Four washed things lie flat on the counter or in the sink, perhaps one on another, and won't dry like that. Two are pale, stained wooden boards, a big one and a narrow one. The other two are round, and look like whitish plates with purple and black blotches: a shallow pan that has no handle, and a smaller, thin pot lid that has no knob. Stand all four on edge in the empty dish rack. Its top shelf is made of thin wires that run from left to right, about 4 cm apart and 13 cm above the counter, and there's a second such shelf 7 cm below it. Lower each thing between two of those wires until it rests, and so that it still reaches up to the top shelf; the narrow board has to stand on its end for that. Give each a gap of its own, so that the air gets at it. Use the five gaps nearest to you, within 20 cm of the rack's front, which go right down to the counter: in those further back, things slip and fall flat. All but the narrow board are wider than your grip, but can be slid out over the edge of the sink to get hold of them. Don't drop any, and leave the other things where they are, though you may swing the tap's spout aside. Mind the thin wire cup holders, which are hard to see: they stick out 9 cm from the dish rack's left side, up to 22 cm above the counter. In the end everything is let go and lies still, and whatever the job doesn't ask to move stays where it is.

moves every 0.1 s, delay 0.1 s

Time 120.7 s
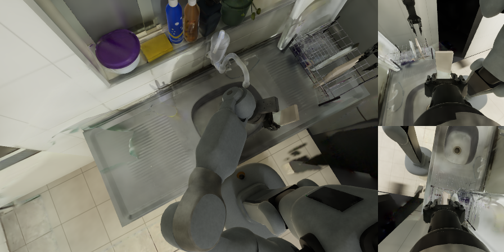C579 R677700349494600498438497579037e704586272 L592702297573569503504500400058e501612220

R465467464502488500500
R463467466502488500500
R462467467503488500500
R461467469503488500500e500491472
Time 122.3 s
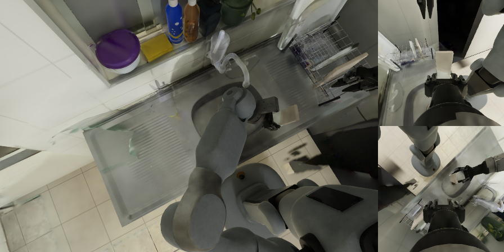C579 R621662310489599508405487529037e694571244 L592702297573569503504500400058e501612220

R472512481504489500500e497500507
R473515481504490500506e499501510
R472516480503490501506
R484511488501493500500
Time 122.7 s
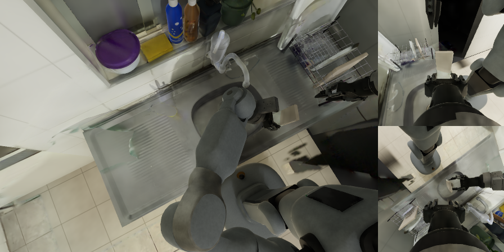C579 R609666303486598512402484515040e692571245 L592702297573569503504500400058e501612220

R487510489501494499500
R484509490502494500500
R483510488502494500500e497501511
R492507493501497499500e502503513
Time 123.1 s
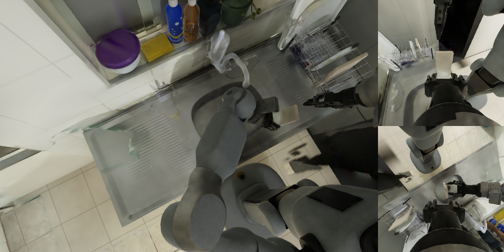C579 R603670299485598513402484507043e689570246 L592702297573569503504500400058e501612220

R492506493501497500500
R492505495501496500500
R492505494501496500500
R493505495
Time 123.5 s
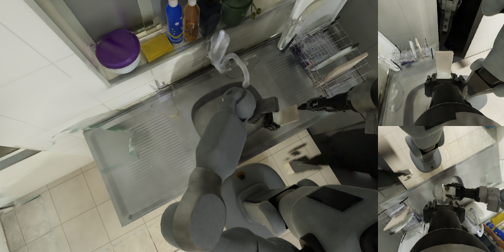C579 R599672297484598514401484501043e689571250 L592702297573569503504500400058e501612220

R494504495501498500500e501502510
R495504496501498500500e502503512
R495504495500497500500
R495504496
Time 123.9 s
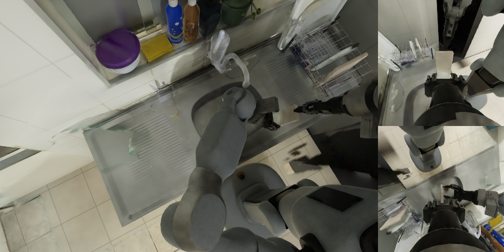C579 R597673295483597515401484498043e688571252 L592702297573569503504500400058e501612220

R496503498
R499502499
hold
hold
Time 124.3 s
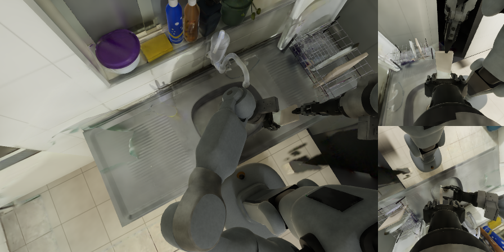C579 R596674294483598515401484497043e687571253 L592702297573569503504500400058e501612220

R501508500501499500500
R502516501
R502519500
R501518501e498504515
R501511501e500504514
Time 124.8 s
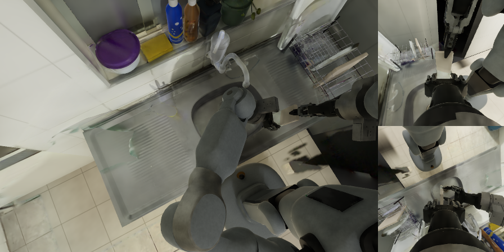C579 R596679295483597516401484496043e687571254 L592702297573569503504500400058e501612220

R499509499
R498508501
R499510501
R500507501
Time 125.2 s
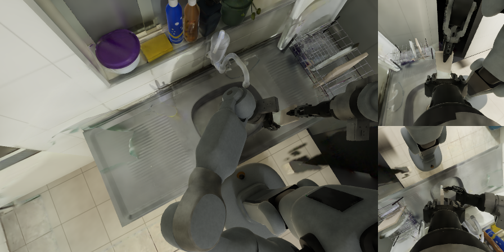C579 R595683295483597515401483496043e686572258 L592702297573569503504500400058e501612220

R501506501e501503509
R500507501e501504511
R499508499
R499508500
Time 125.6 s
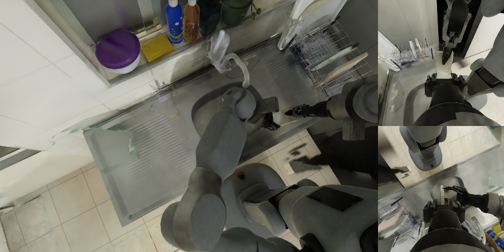C579 R595685296483597515401484496043e685573261 L592702297573569503504500400058e501612220

R500505500
R501502500500500500460
R500501500500500500460
R500501501500500500468
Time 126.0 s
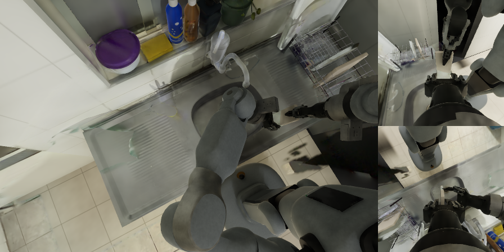C579 R595687296483597515401484496023e685573262 L592702297573569503504500400058e501612220

R500500501500500500487
R500500500500500500487
R500500500500500500487
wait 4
L500500500500500500529
L500500500500500500529
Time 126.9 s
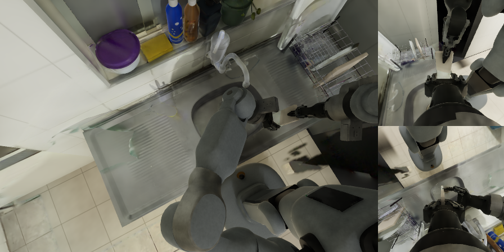C579 R595687296483597515401484496014e685573262 L592702297572569503504500400058e501612220

L500500500500500500525
L500500500500500500509
hold
hold
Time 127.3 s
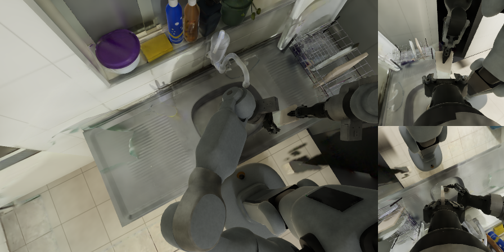C579 R595687296483597515401484496014e686573262 L592702297572569503504500400085e500612219

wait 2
R513497502 L491491499
R526495503500501499490 L482482499
R534496505499505497490 L476479501
R534498507498508496490 L475482500
R534499509497511496490 L472489497
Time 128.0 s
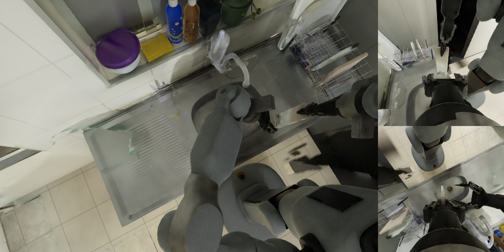C579 R605686298487598515401487500014e692574260 L586695295573569502503500400085e499611215

R533500510497512495490 L471494495
R533501511497512494490 L470498493
R533500511497512495490e511505502 L470500493
R533499512498512495490e512506502 L481501496
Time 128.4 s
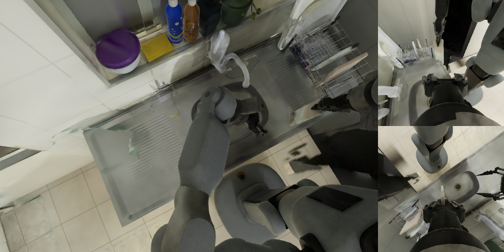C579 R619686301497599512401495516014e696575258 L575693293573569502503500400085e496612209

R532499511498512495490 L493501500
R532498511498512494490 L499500500
R532497511498511494490
R532497512499511494490
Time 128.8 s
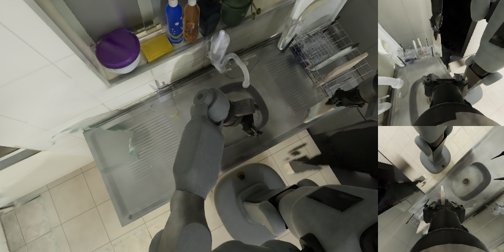C579 R632686306508599509405504532014e699576258 L572693292573569503504500400085e495612207

R532497512499511494490
R533496512499511494490
R533495512500511494490e491493489
R533494512500510494490e486491487
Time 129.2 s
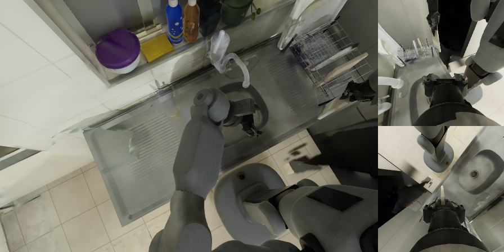C579 R645685310517598505412513546014e698576257 L572693292573569503504500400085e495612207

R533494512500510493490
R533495512500510493490
R533496512500510494490
R533498514500511495490e483493495
